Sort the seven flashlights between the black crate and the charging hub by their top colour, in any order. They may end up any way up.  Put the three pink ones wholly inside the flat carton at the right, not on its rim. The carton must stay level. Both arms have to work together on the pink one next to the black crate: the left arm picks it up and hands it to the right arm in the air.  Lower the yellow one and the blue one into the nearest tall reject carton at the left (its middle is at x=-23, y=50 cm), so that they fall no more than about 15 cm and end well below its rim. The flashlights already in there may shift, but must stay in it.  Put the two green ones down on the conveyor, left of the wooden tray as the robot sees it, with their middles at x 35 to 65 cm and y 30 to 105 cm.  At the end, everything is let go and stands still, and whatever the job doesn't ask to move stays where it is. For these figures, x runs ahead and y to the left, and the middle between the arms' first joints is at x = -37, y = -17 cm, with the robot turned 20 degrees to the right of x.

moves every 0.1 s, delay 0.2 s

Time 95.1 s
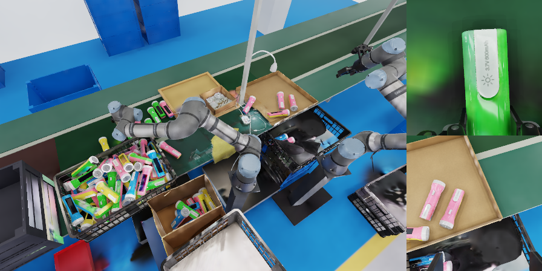C553 R711692505493588547598498519087 L369792462500600500571500571049

L504465500
L519449500498498502500
L532434501496497504500
L549434501494496506500
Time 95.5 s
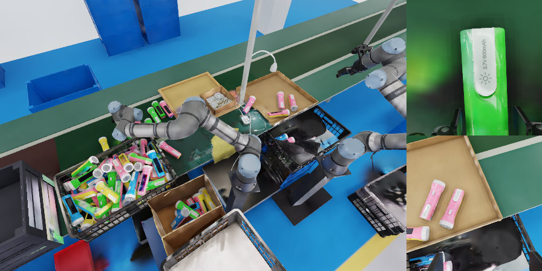C553 R711692505493588547598498519087 L371786462500600500570501571056

L562436501493495507500
L551452500494496506500
L555454500494496506500
L559454500493496506500
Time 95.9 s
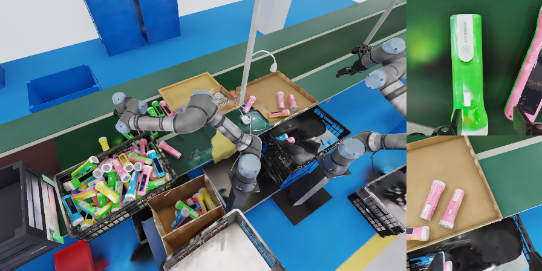C553 R711692505493588547598498519087 L383772462495600494567508573056

L565450500492495507500
L571446500491495508500
L556457500493496506500
L558457500493496506500
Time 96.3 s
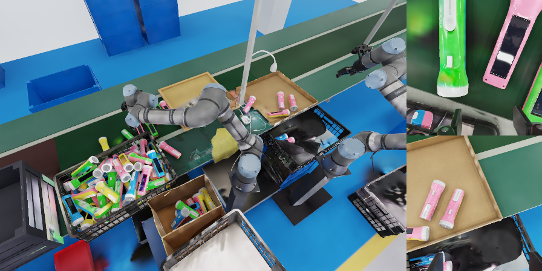C553 R711692505493588547598498519087 L396763462491599489565515575056

L560455500493495507500
L562454500493495507500
L565452500492495507500
L550463500494496505500
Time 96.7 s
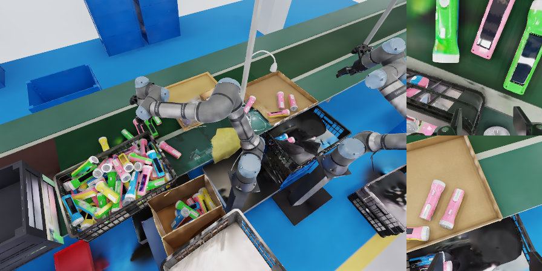C553 R711692505493588547598498519087 L410753462486597482561523576056

L534474500496497503500
L520484499498498502500
L510491499
L505495500
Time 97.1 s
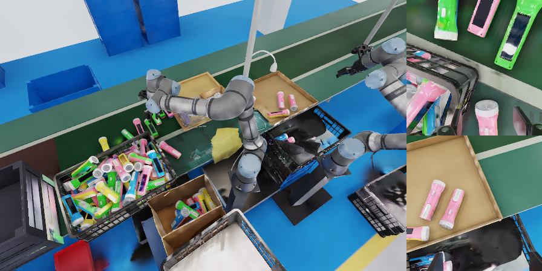C553 R711692505493588547598498519087 L421745462483596477557529577056

L503496500
L502497500
hold
hold
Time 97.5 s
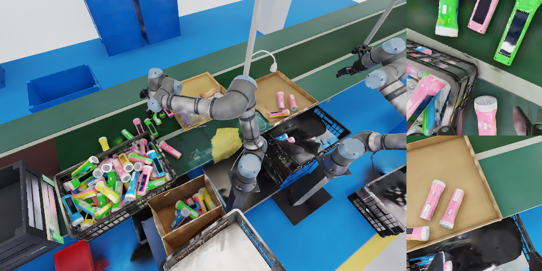C553 R711692505493588547598498519087 L423744462483596477557529577056

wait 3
L501506498
L506518490
L514535480
L524552468
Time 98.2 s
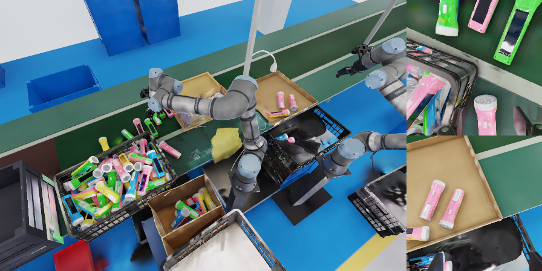C553 R711692505493588547598498519087 L423744461483596477557529577056

L535566458
L544574451
L550574449
L550566452
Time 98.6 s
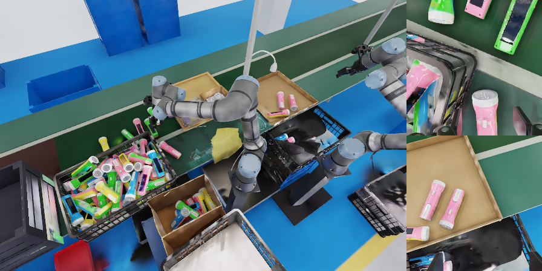C553 R711692505493588547598498519087 L431759452483596477557529577056

L542551462
L530534474
L518520485
L510510492
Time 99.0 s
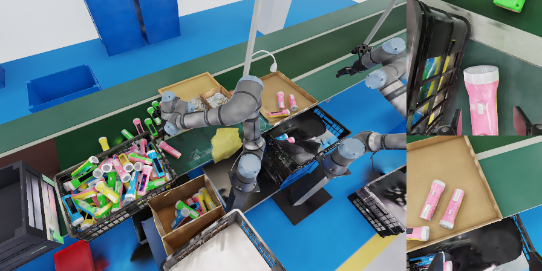C553 R711692505493588547598498519087 L440772443483596477557529577056

L504504497
L502502498
hold
hold
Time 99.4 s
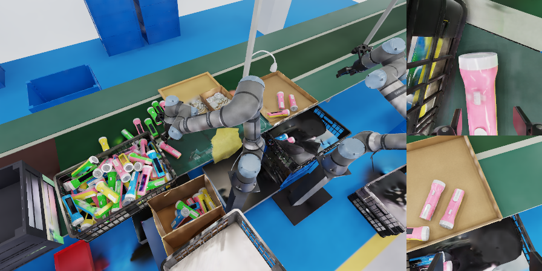C553 R711692505493588547598498519087 L443774441483596477557529577056

hold
hold
hold
hold
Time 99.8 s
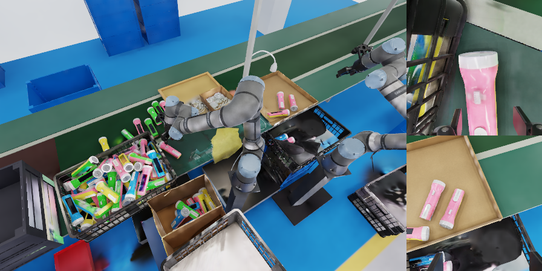C553 R711692505493588547598498519087 L443774441483596477557529577056

L499503499500501500510
L498507498500501500510
L498510497501500499500
L498512497503499497500
L498514496504498496496
L498515496505498496494
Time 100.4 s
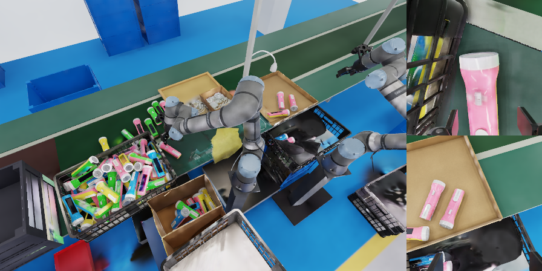C553 R711692505493588547598498519087 L442776440483596477557529577066

L498516496504498496494
L498516497503499497494
L498516497
L498515497
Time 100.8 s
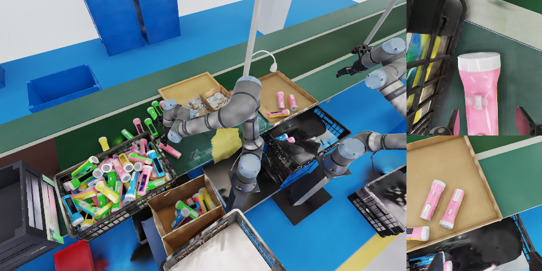C553 R711692505493588547598498519087 L442779439486597481556524579059

L499514497
L499514498
L499514498
L499514498
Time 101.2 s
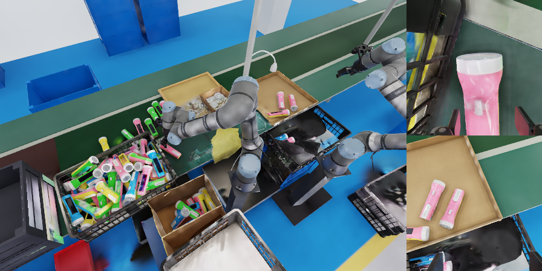C553 R711692505493588547598498519087 L441782439487597482557523579059

L499513498
L499513498
L499513497
L499513497
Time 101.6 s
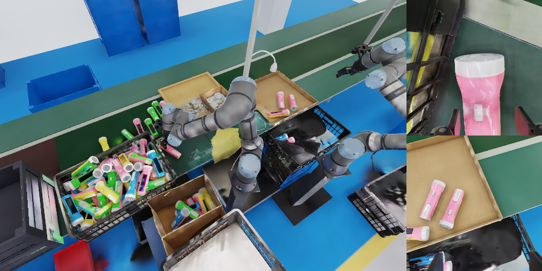C553 R711692505493588547598498519087 L441785438487597482557523579059

L499513497
L499513498
L499513498
L499513498
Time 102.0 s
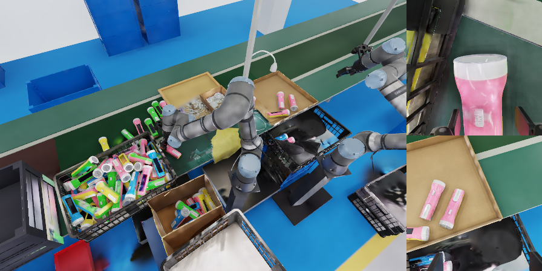C553 R711692505493588547598498519087 L440787438487597482557523579059

L500510498500500500494
L500507499500500500494
L500505499500500500487
L501504500500500500487
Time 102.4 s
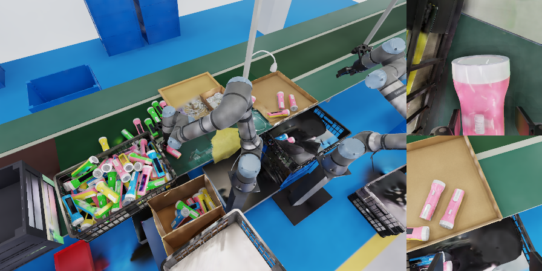C553 R711692505493588547598498519087 L440790437487597482557523579059

L501503500500500500460
L501502500500500500460
L501502500500500499460
L501501500500500499460
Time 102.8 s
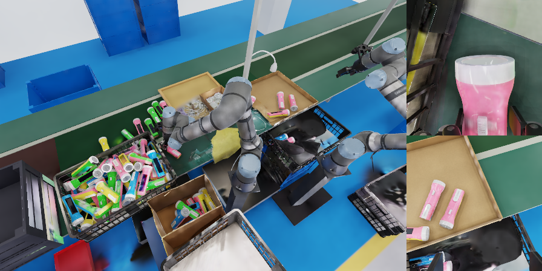C553 R711692505493588547598498519087 L440790437486597482556523579046

L503484503500500499460
L505466506500500499460
L515448512500496500460
L523434517500493501490
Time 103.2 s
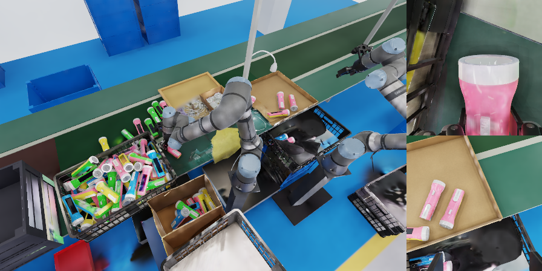C553 R711692505493588547598498519087 L441788438488598482557522579043

L536437519500488501490
L546442520500483501490
L538459515500486500490
L528473511500489500490
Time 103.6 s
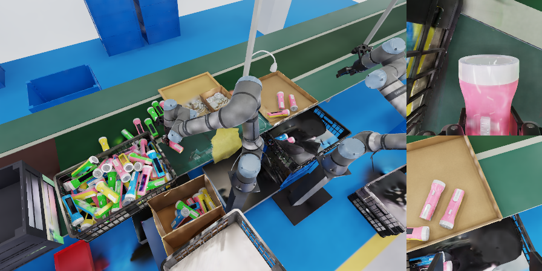C553 R711692505493588547598498519087 L448774442489597481549522584043

L516484506500494500490
L508491503500497500490
L503494502
L501496501
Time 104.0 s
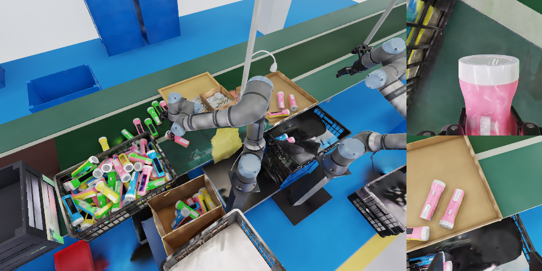C553 R711692505493588547598498519087 L454769444491598480544522587043

L500497501
L499498500
hold
hold
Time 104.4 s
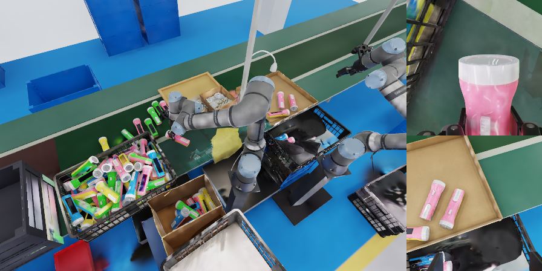C553 R711692505493588547598498519087 L454768444490598480543522587043

hold
L502500504
L511498516
L525496535501500500490
L544493556502499500490
L565489576
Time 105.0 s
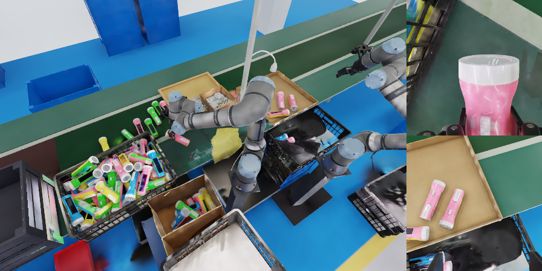C553 R711692505493588547598498519087 L456768448490598480543522587043

L588486591503498499490
L574488574
L592486579502498499490
L611483580502498499490
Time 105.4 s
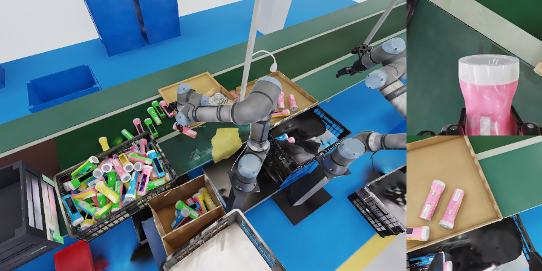C553 R711692505493588547598498519087 L471765465491598482542520588043

L593486563
L615484565
L634481560501498499490
L611485546
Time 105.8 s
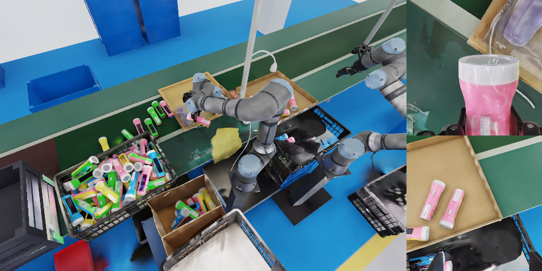C553 R711692505493588547598498519087 L494762482491598483541519589043

L630482541500498499490
L596487527
L616484522499498499490
L631481514498498500490
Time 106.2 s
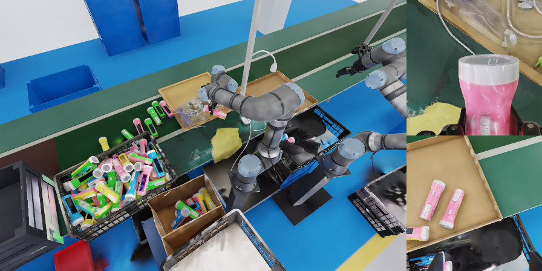C553 R711692505493588547598498519087 L526757494492598483540518590043

L608484509
L619482501498498500490
L620481492498498501490
L623481484498497501490
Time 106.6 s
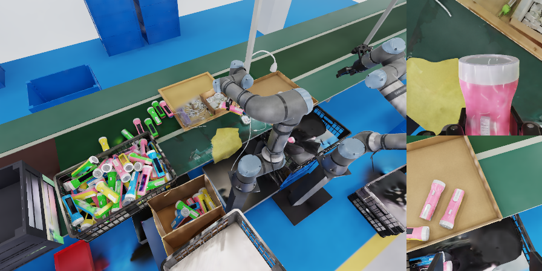C553 R711692505493588547598498519087 L550753497493598482539519590043

L616482478498498501490
L599484476498498501490
L573488479
L547492485
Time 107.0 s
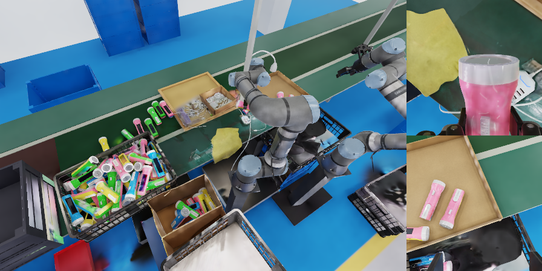C553 R711692505493588547598498519087 L579749494492598480537521590043

L527496491
L514498495
L507499497
L504500499
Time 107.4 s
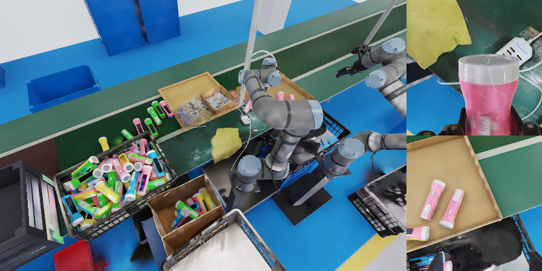C553 R711692505493588547598498519087 L590747491492598480537522590043

L502500499
hold
hold
hold
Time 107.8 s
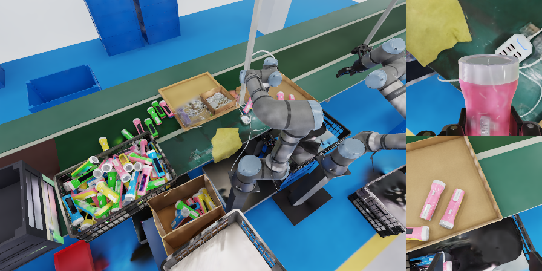C553 R711692505493588547598498519087 L591747490492598479536522590043

hold
R497501502
R489506506501497500500
R476513513501494501500
R459522521502490501500
R441531527503486502500
R424541530504483503500
R408549529505479503500
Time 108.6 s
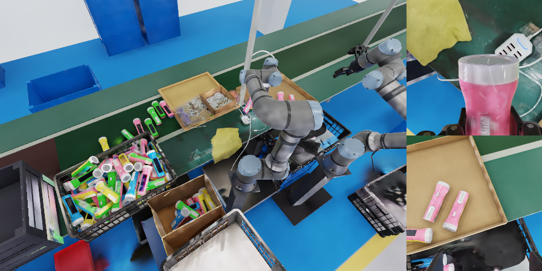C553 R703697510488587548597499526087 L591747490492598479536522590043

R395558524506476504500
R386564515506473504500
R410551508505479504500
R407555498505478504500
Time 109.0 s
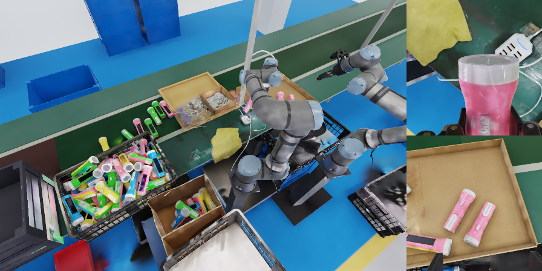C553 R682708516478585549591500541087 L591747490492598479536522590043

R404558488505476504500
R397565477506473505500
R394570465506471506500
R419555469505477505500
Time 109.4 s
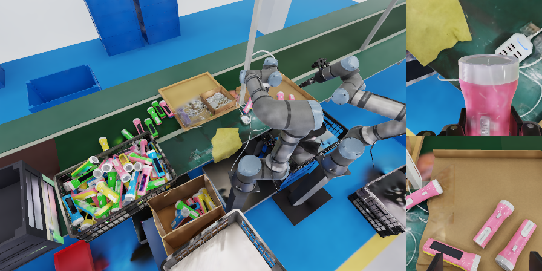C553 R656723515464581546580501560087 L591747490492598479536522590043

R423554460505477505500
R429553453505477505500
R431554444505475505500
R436553438505475506500
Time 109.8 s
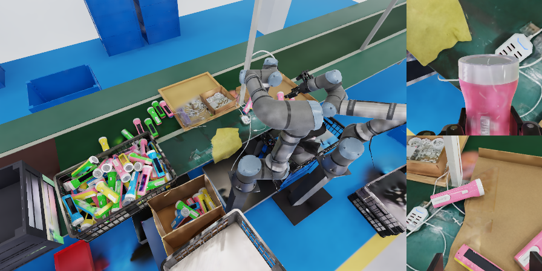C553 R635737506452577541566501575087 L591747490492598479536522590043

R444549436505476506500
R455542438504478505500
R465535444503481505500
R475527453503484504500
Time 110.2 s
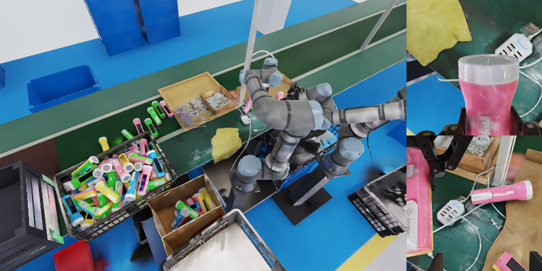C553 R622748493442574535552501586087 L591747490492598479536522590043

R483519465502488503500
R490512478501492502500
R494507487501495501500
R497504493
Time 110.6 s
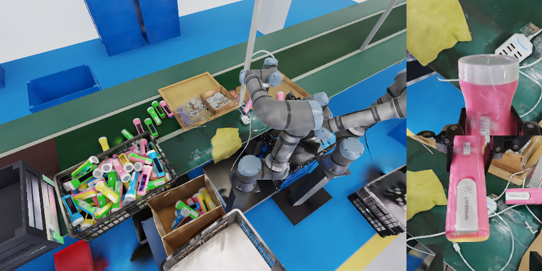C553 R616754482436571528541500591087 L591747490492598479536522590043

R498502496
R499502498
hold
hold
